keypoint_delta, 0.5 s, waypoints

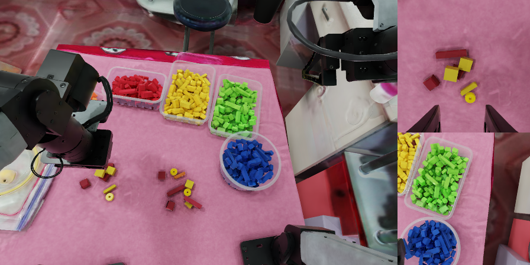R 256 247 253, -6 88 48, 99 0 13, 98. L -180 431 148, -4 99 11, 100 5 -1, 36. Camera 560, 8 89 45, 100 -9 0

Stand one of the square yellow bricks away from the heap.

L476560508503499462515504483
